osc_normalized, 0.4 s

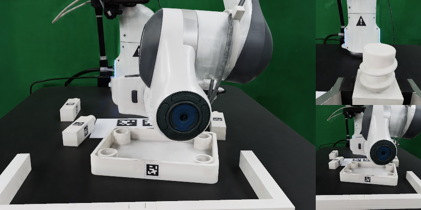R 349 24 114, -100 3 -7, 3 100 0, 30. Camera 1014 -67 261, -95 12 -28, 12 99 1

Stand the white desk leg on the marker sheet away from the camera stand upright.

[0.000, -0.002, -0.096, 0.000, 0.000, 0.000, 1.00]
